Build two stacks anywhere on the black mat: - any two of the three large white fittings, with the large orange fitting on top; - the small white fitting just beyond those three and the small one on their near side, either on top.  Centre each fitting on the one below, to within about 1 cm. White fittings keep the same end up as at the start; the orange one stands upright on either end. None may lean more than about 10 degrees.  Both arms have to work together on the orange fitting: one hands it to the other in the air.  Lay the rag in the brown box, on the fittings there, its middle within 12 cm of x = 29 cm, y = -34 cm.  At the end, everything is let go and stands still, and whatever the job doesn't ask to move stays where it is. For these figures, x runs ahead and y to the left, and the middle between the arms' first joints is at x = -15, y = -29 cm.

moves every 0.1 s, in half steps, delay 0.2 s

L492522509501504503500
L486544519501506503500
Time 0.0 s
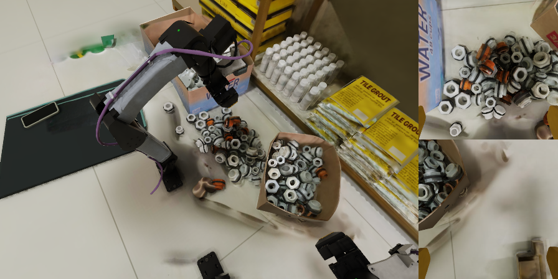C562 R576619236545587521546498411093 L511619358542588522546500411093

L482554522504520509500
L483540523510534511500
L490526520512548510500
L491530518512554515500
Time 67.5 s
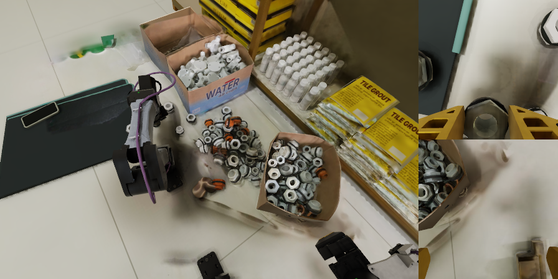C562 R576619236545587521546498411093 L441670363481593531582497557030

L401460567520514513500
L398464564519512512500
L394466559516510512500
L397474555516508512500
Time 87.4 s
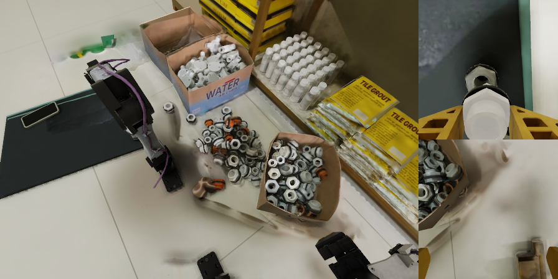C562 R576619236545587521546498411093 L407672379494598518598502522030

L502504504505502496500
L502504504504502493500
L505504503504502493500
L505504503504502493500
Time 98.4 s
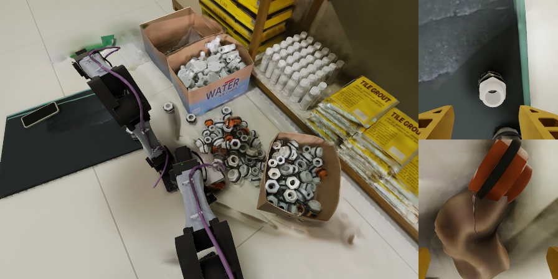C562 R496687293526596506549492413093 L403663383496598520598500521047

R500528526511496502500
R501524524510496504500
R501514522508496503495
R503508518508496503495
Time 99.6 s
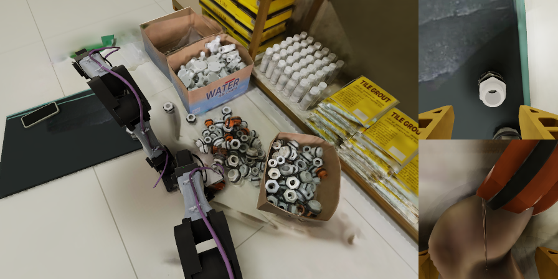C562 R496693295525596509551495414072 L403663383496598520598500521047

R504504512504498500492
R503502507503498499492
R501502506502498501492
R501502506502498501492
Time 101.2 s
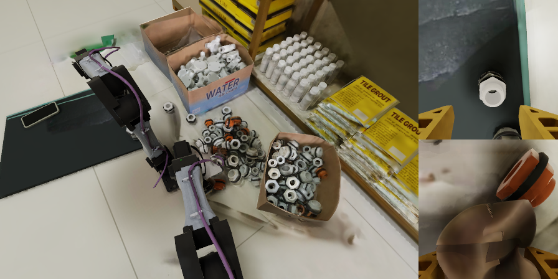C562 R495680298524596513552499415055 L403663383496598520598500521047

R534328495526504493500
R556340493521504489500
R577376490512502489500
R593404488505502489500
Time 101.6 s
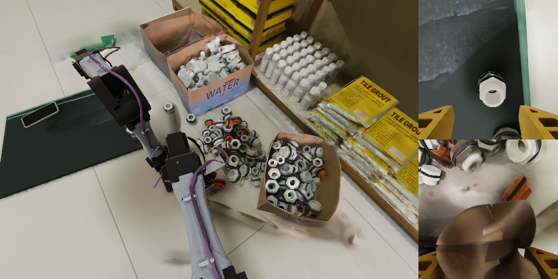C562 R496655300525593528552511415055 L403663383496598520598500521047

R597426488502498489500
R567440490503494492500
R564450493503492492500
R569456496501492491500
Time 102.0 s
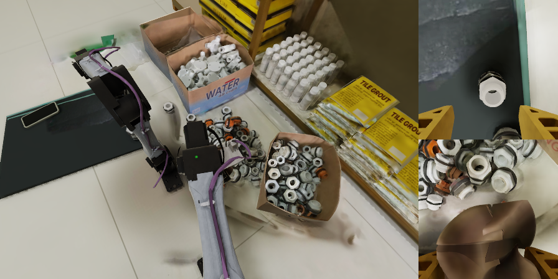C562 R509645300530591527548510413055 L403663383496598520598500521047

R584458501500494493500
R564460503502494494500
R561466505497492493500
R564476507492490495500
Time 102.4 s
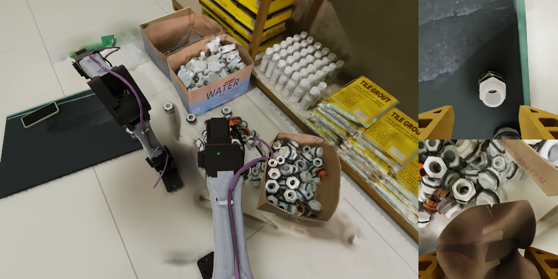C562 R522643299534591524548505412055 L403663383496598520598500521047

R579480510488492493500
R565482506492492495500
R561482505497490498500
R564478507501490498500
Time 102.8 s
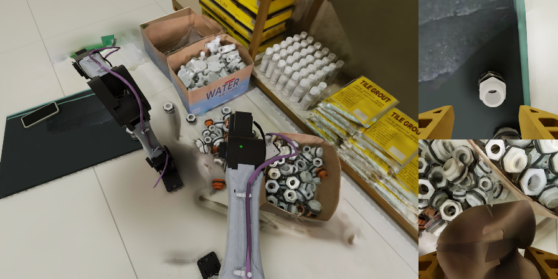C562 R534641300537591519548499412055 L403663383496598520598500521047

R581476511504492500500
R561478515506492499500
R559480518507490500500
R563478523509490501500
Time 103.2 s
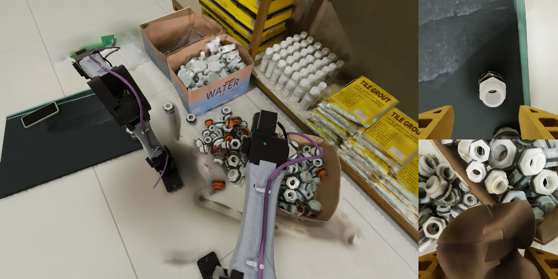C562 R546642299537592515548494412055 L403663383496598520598500521047

R579476528512490500500
R567476525513492499500
R563476528513490499500
R567474533513490499500
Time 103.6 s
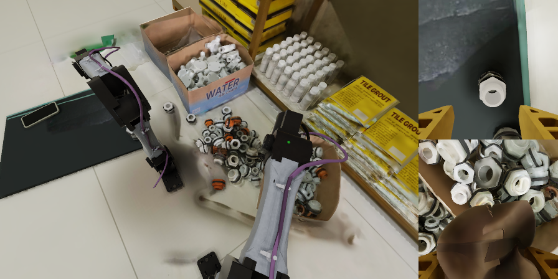C562 R557642298536592513548493413055 L403663383496598520598500521047

R583472533514492497500
R569476525513494499500
R566480523511492497500
R568480527513490499500
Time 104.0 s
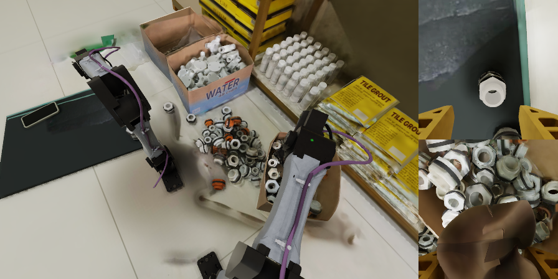C562 R569642300536592513548494413055 L403663383496598520598500521047

R583482526511492497500
R565484520510492499500
R558500517508492498500
R550514518507490500500
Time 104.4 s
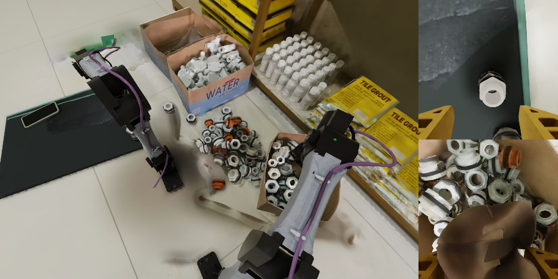C562 R581643302536592515548495413055 L403663383496598520598500521047

R564524522508492498500
R555512525512494496500
R546522529516494493500
R535530531517492492500
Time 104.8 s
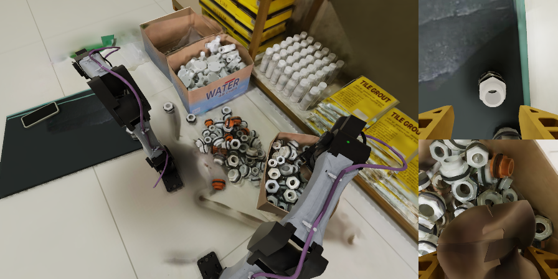C562 R589649301533594512549494413055 L403663383496598520598500521047

R530540531516492493500
R526540526517494492500
R524528529518496490500
R518526528518496490500
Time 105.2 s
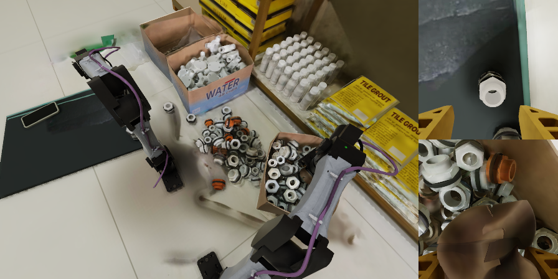C562 R593659301532594512551494414055 L403663383496598520598500521048

R519498531519496488500
R517490530521496489500
R515486528519496488500
R513490525518496490500
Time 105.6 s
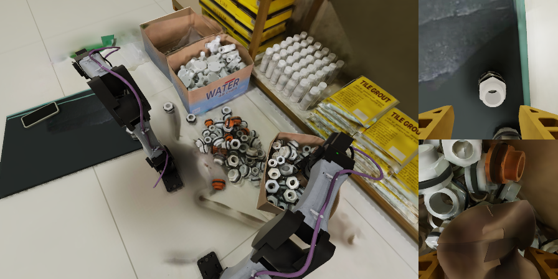C562 R594668301532594512551493414055 L403663383496598520598500521048

R512486522517496492500
R512480522517496492500
R509480520516496493500
R507486519514496492500
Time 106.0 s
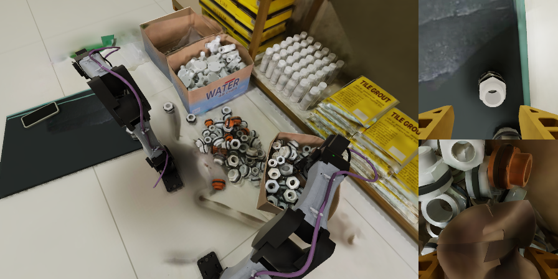C562 R594672302533593513551494414055 L403663383496598520598500521048

R507492519513498494500
R507492519513498494500
R505492518512498496500
R505492518512498496500
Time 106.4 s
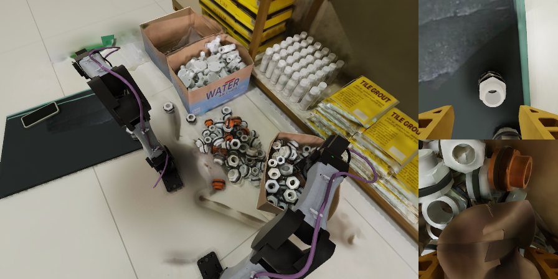C562 R594672302534593514551495414055 L403663383496598520598500521048

R505492518512498496500
R505492518511498497500
R505492518511498497500
R505492518511498497500
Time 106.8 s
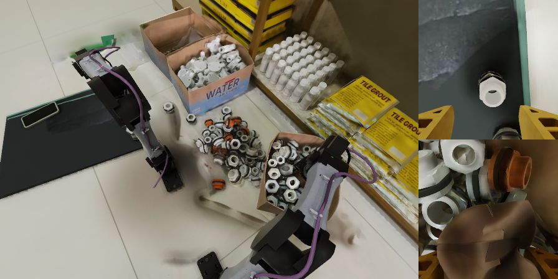C562 R595672302535593515551495414055 L403663383496598520598500521048

R505492518511498497500
R505492518511496497500
R505492518511498497500
R505492518511498497500
R505492518511498497500
R505492518511498497500
R505492518511498497500
R504492517511498497500
R503492514508498498500
R501492513508498498500
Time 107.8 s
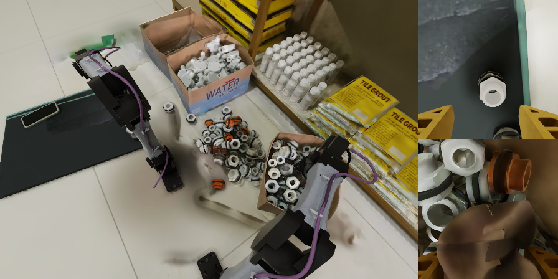C562 R595672302535592516551495414055 L403663383496598520598500521048

R501492513508498498500
R501492513508498498529
R501492513508498498529
R503490511506498499516
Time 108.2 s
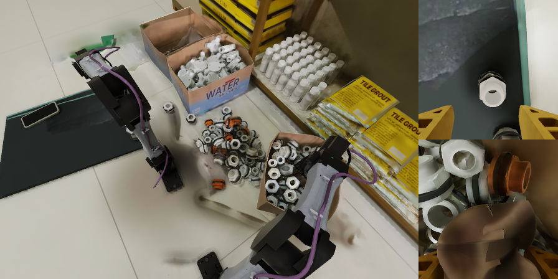C562 R595672303536592516551496414061 L403663383496598520598500521048

R504486509507498497500
R504484509505498496500
R504486509
R500464507
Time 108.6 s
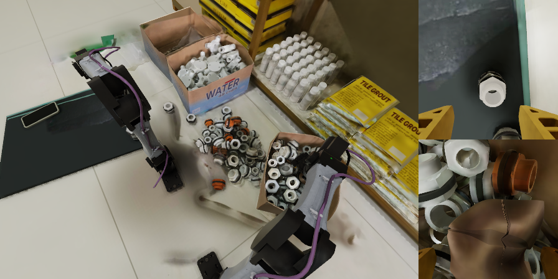C562 R595673303535592518551497414083 L403663383496598520598500521048

R498442506
R495404504
R493368503
R478346498503494495500
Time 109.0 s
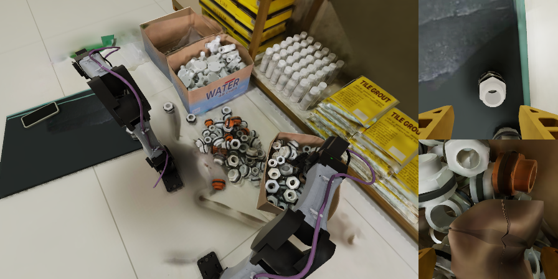C562 R595672303535592518551497414083 L403663383496598520598500521048

R456344487500490496500
R427376473494482494500
R407394472492476490500
R398402474492470486500
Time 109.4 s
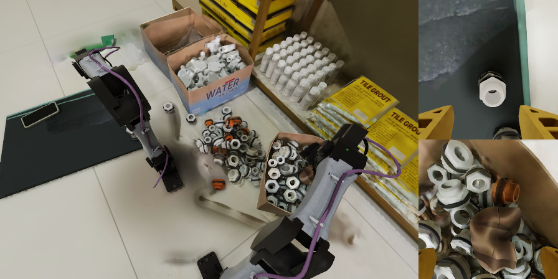C562 R595654305537591520552498415083 L403663383496598520598500521048

R398428474493470484500
R403454470492472483500
R407470472493474481500
R412468482498474477495
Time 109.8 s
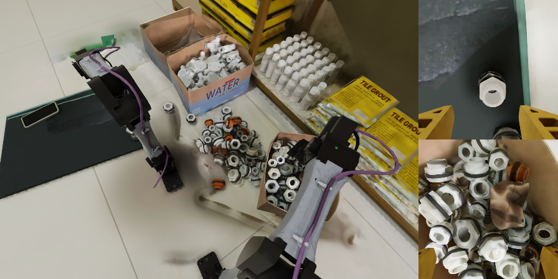C562 R580644302537590523563494423083 L403663383496598520598500521048

R418462491503474473495
R422460493505474473494
R424462493507474474492
R423464491507476474493
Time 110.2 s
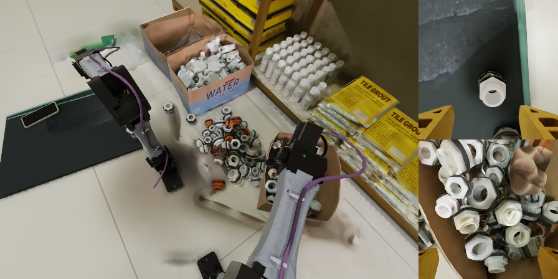C562 R564646299537590523574486434078 L403663383496598520598500521048

R423466491507476474500
R423468491507476474493
R424468490506476475495
R426470489506478475500
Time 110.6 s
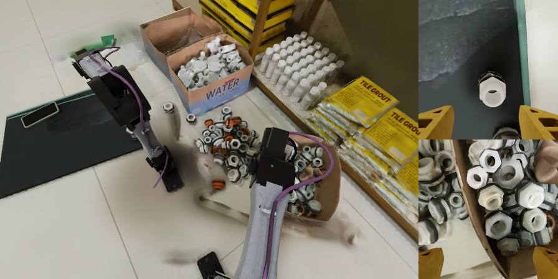C562 R549646297540587528582479446069 L403663383496598520598500521048

R426470489508480476493
R425472488508480476495
R426472486508482479500
R426476486508482479495
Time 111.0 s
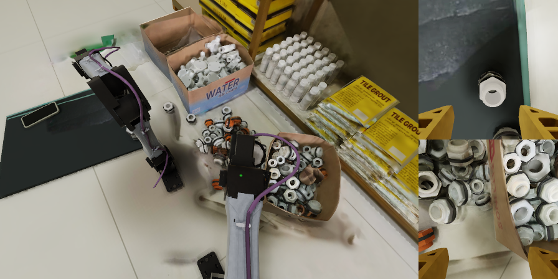C562 R534647296542585532588471461061 L403663383496598520598500521048

R428482483507484481495
R427488480507486481500
R437504479506486480500
R445518479506486480500
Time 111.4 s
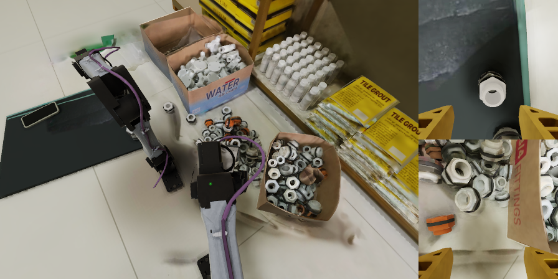C562 R519648295543582539590464475055 L403663383496598520598500521048

R452526482507486481500
R467534493512486484500
R477540502515488488500
R486546508516490489500
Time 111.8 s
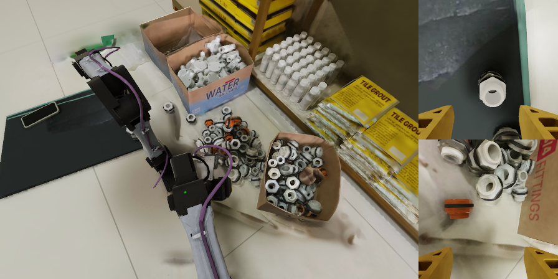C562 R508656291545580540589456489055 L403663383496598520598500521048

R489546514517492492500
R492542521518496495500
R495538523517498496500
R495532523515498495500
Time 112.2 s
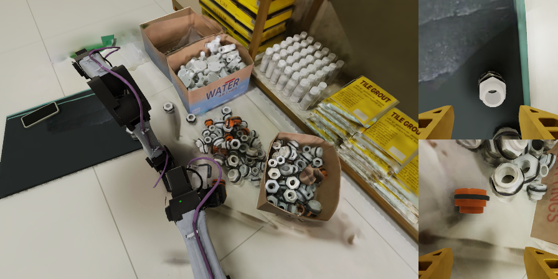C562 R506668289545579542588453494055 L403663383496598520598500521048

R497524519512498496500
R497516519512500496500
R498510518512500496500
R498508515510500495500
